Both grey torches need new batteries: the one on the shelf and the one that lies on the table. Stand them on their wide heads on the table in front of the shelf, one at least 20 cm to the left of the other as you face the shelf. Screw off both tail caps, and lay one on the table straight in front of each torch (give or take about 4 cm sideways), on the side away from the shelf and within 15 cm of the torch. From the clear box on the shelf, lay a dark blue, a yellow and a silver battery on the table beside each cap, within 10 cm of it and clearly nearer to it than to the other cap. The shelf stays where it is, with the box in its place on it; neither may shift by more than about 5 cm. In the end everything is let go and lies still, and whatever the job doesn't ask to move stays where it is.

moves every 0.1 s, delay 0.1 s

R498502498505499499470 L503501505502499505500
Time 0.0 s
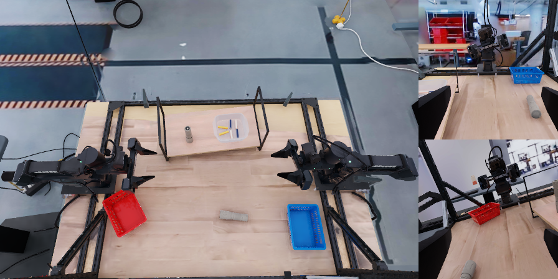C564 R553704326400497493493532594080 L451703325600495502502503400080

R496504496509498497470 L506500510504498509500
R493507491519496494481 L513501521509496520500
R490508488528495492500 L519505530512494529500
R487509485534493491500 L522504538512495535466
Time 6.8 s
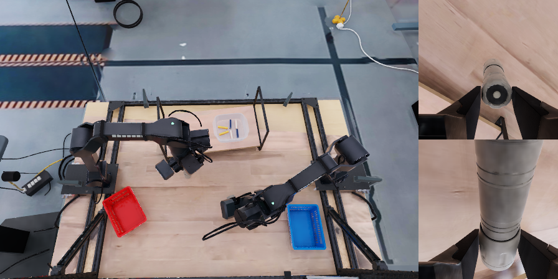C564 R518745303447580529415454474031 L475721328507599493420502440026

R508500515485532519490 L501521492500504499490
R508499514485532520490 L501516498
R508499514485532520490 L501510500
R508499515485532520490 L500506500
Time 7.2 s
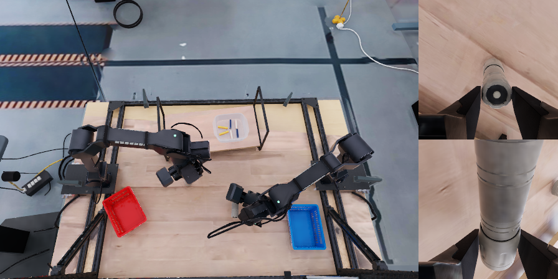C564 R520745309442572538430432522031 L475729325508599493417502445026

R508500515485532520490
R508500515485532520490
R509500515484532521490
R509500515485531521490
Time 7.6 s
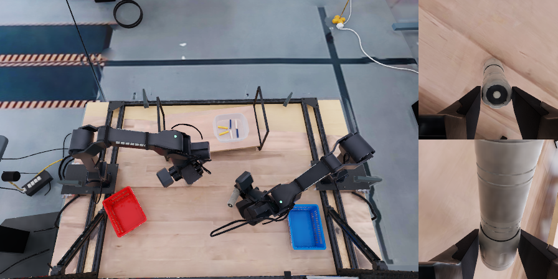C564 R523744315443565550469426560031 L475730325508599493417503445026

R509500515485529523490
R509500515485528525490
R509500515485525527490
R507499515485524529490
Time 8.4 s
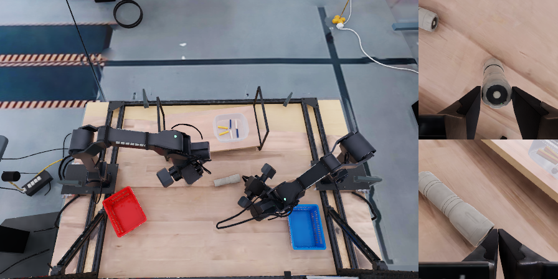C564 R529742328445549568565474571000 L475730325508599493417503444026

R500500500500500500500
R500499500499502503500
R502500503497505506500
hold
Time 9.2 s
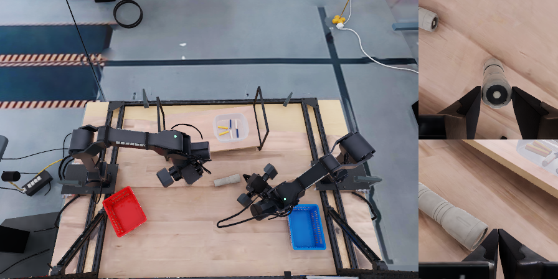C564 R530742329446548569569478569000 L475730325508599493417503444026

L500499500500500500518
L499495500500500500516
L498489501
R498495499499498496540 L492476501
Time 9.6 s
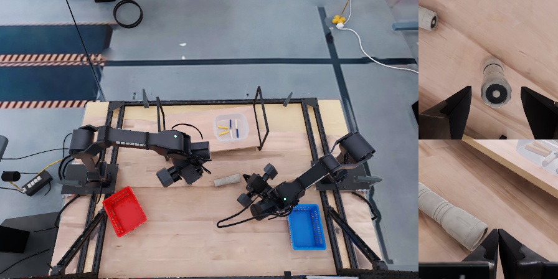C564 R530742329446548569569478569000 L474729325507599493417502444043

R496489499499497491540 L487466501
R492479498498493480540 L476470500
R489471498497490473521 L467478500
R487474498494486467508 L463497499
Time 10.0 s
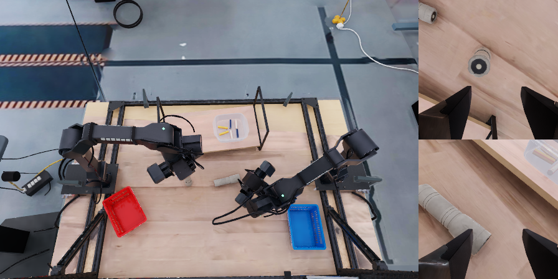C564 R527737328451559565560468574045 L467718325508599493417502444043

R488480498492484465500 L463509499
R486491498488483466500 L473512499
R487501497487483467500 L484508500
R485507496483482469500 L493504500
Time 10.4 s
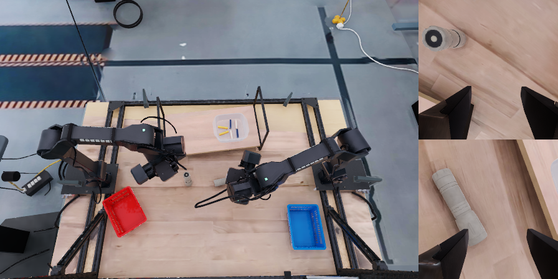C564 R520732327478587544519459589050 L454721325508599493417503444043

R485508497481482470500 L498501500
R486507496480483475500
R488507497480485479500
R492504497485490486500
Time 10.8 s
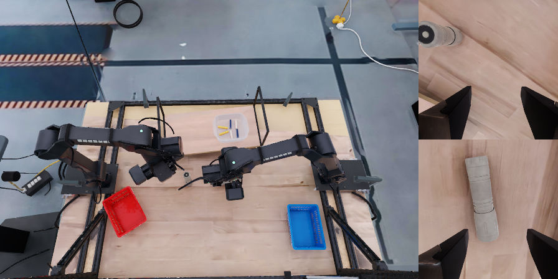C564 R515735325505598517486484598050 L453721325508599493417503444043

R496503498490494491500 L501498499
R498502499496497496500
hold
hold
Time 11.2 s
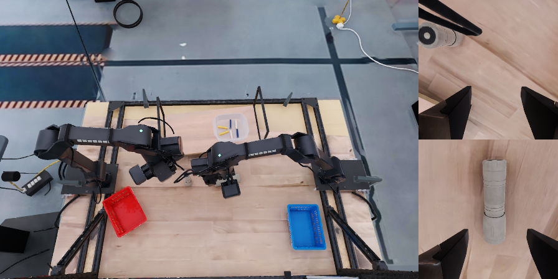C564 R514736324513599508480494598050 L454721325508599493417503444043

hold
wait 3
R505508501500500495500
R510516503500500490500
R515526504500499486500
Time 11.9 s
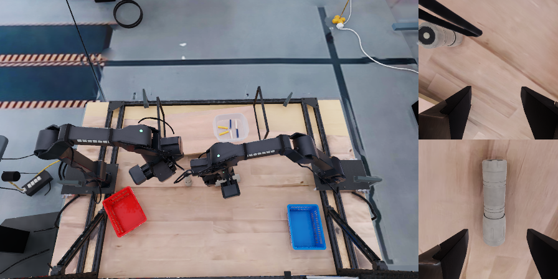C564 R514738324516598509480495598050 L453721325508599493417503444043

R517531505500499484500
R515528503500499489500
R510523502500500495500
R505516502
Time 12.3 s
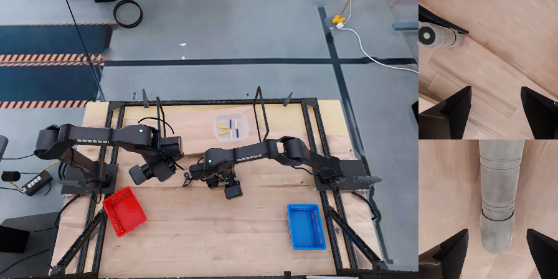C564 R521749326533594510478498598050 L453721325508599493417503444043

R503511501
R503505501500500500460
R501502499500500501460
R500500499500500501463
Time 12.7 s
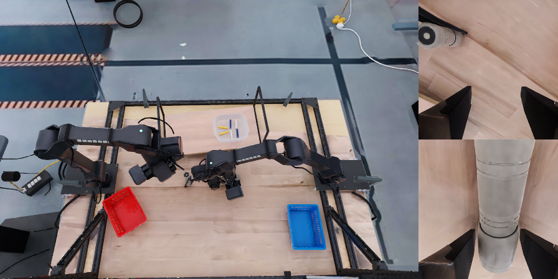C564 R522753327533594509478498598034 L453721325508599493417503444043

R499500500500500500470
R500500501500500500470
R500500500500500500470
hold
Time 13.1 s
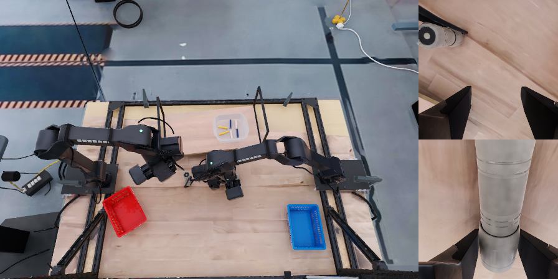C564 R522753327533594509478498598031 L454721325508599493417503444043

hold
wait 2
R500494500500499501490
R500488500500500502490
R501481501504503505490
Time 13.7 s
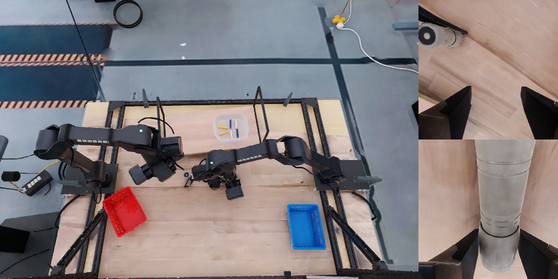C564 R522752327532594509478498598031 L454721325508599493417503444043

R502477501508506508490
R504484502518512511490
R505492503524517513490
R507499503527520515490
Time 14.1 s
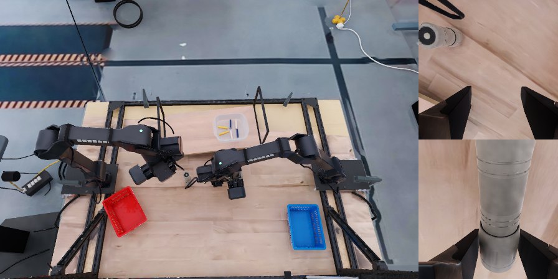C564 R523744327522595523490479597031 L454721325508599493417503444043

R507499504527521517490
R506500504525520522490 L506500500501500501500
R506500503522518526490 L511499500
R506500503520517529490 L524498500503500503500
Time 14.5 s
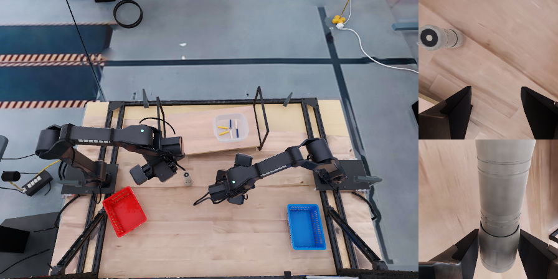C564 R526744330507585552525448582031 L455721325508599493417503445043

R506499503520516531490 L534497500505499504500
R507499504519515532490 L538496500506500504500
R506499503517514532490 L537496500505500503500
R506499503513512535490 L528497500504500502500
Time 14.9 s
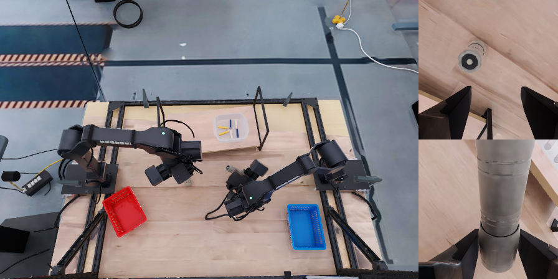C564 R528743331486567573564449558031 L468719325503600500417502445043

R505499502511508537490 L518499499503500502500
R506500502509506537490 L508500500
R506500502508505537490 L502501500
R505506502505504528490
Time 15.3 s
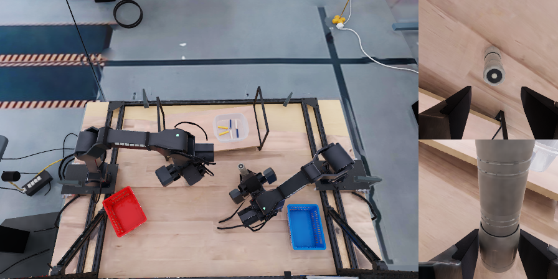C564 R531741332466543584588482545031 L475719325501600503416502445043

R503513501504502519490
R501516501502501509490
R501516500
R500511499
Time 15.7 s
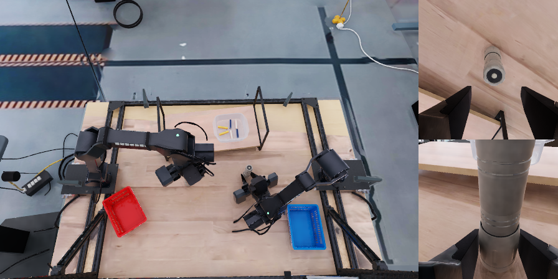C564 R532746333460531586591502542031 L475719325501600503416502445043

R501506500
R500502500
hold
hold
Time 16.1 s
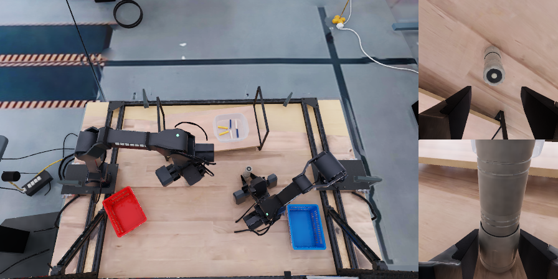C564 R532748333460531586591502542031 L475719325501600503416502445043

hold
R500501500500500500524 L500504501
R500500500500500500524 L501509500
R503498495500500500521 L501515500
R505496489 L501519499
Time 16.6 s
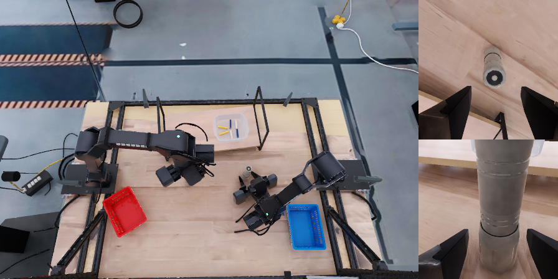C564 R532748332460530586591502542053 L475722325501600503416502445043

R505493478499499499500 L501518500
R504490469498498498500 L501515500
R487490464495495497500 L500510500
R471492463493493496500 L500506499
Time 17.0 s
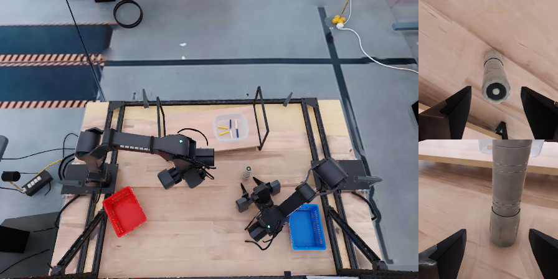C564 R533744321458534584590502544053 L475729325501600503416502445043

R450493469493488497500 L500503499500500500460
R439494476493484497500 L500501500500500500460
R431493488498481501500 L500500501500500500470
R430492497502480504500 L500500500500500500475
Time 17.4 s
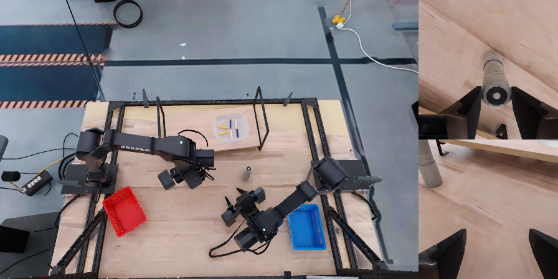C564 R513743311446542573581502559053 L475729325501600503416502445025

R436494510506482506500 L501500500500500499475
R440496515508484507500 L500500500500500500475
R453500518506490506500
R464502518504494504500
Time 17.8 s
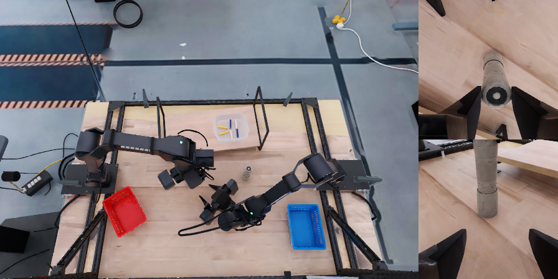C564 R488742315428533561565502576053 L475729325501600503416502445026

R479503511502497502500
R488503508
R495500502
hold
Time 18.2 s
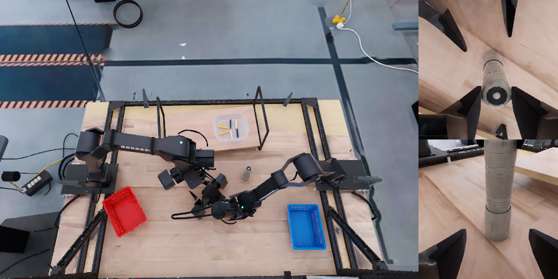C564 R480744319425530559562501579053 L475729325501600503416502445026

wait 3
R497500503
R495502506
R490503510
R487504513
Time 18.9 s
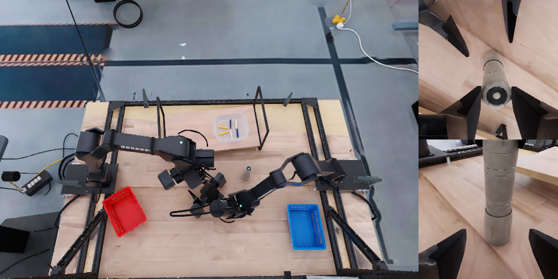C564 R478744320425530559562501579053 L475729325501600503416502445026

R486504512
R487504511
R490504507
R493502505
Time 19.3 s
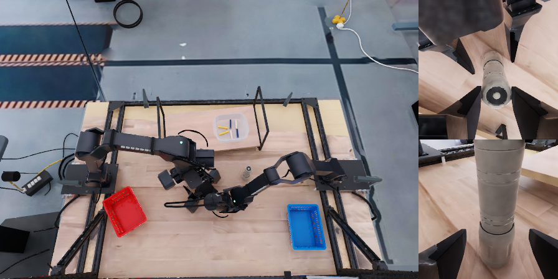C564 R473746325425530559562501578053 L475729325501600503416502445026

R497501502500500500460
R499500501500500501460
R500500500500500500460
R501500500500500500470
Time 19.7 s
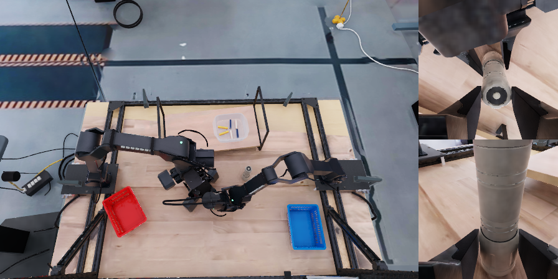C564 R472747326425530559562502578031 L475729325501600503416502445026

R500499500500500500470
R500500500500500500470
L500500500499491500490
L500500501499483500490
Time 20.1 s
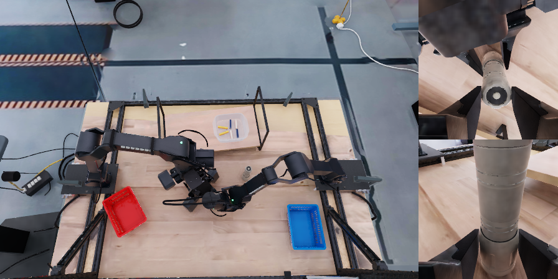C564 R472747326425530559562502579031 L475729325501600503417502444026

L501498501499468500490
L500498501499457500490
L500498500499450500490
L500498500499450500490
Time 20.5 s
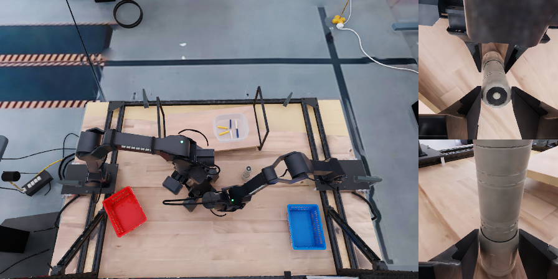C564 R472746326425530559562502578031 L475729325499600503452502412026

L500498500499451499490
L501498501499451499490
L500498502498451500490
L501497501499451499490
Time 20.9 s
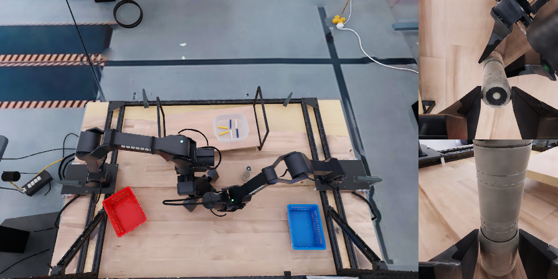C564 R472746326425530559562502578031 L475729324498600502519503402026

L500495500499454500490
L500491501499457500490
L500491501499470500490
L501493500499480499490
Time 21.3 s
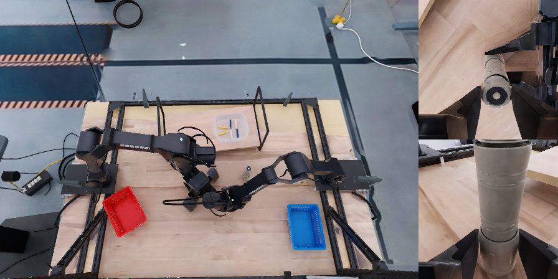C564 R472747326425530559562502578031 L475727325497600501573503431026

L501496500500492499490
L500498500
hold
hold
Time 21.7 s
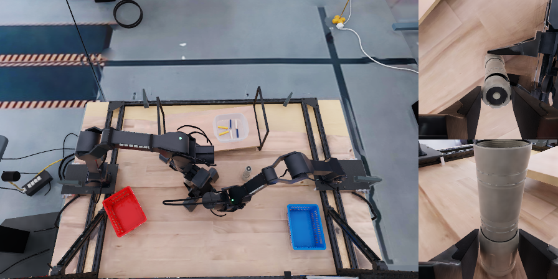C564 R472747326425530559562502578031 L475725325497600501580503440026

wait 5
R500499500500500500524
R501500500500500500524
R505498496500500500521
R509496492
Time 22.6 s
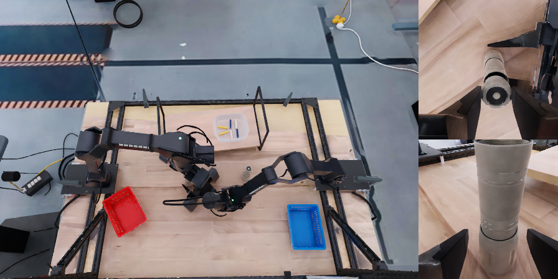C564 R472747326425530559562501578052 L475725325498600501580503440026

R520492484
R529488479499500499500
R540484473498500497500
R547483470497499495500
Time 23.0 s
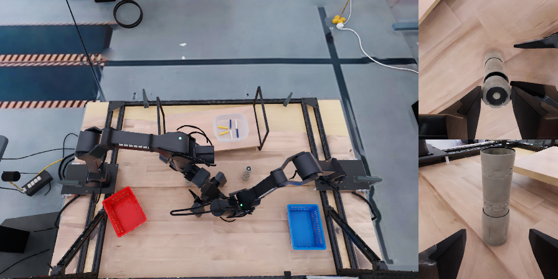C564 R482743319425532558562501579054 L475725325498600501580503440026

R552478474493499491492
R554474480489499487492
R555469493482500480495 L500498496
R554466502477500476500 L501497492
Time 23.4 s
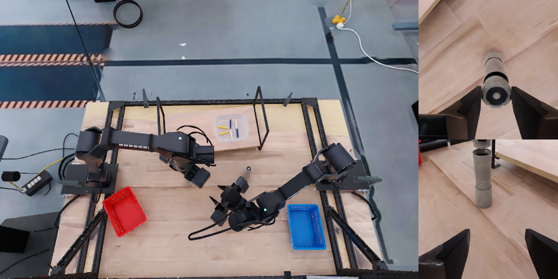C564 R502733310431549553561501579047 L475725325498600501580503440026

R550468513474504474500 L502499475
R546473518473506473500 L504502461
R538482527473510473500 L505514452
R532488532473514474500 L506523451499499500490
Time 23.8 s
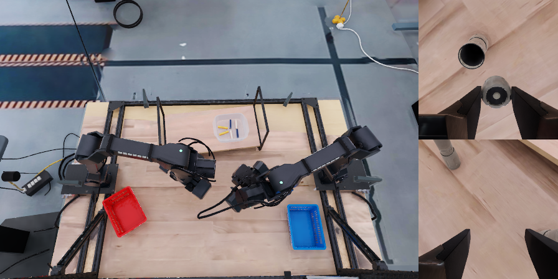C564 R521722317460585533568504573047 L477725313498600502580503440026

R526493532475515476500 L504536459
R523495529477514478500 L504545467
R515496520485509485500 L503547479
R510498513491505491500 L502542487
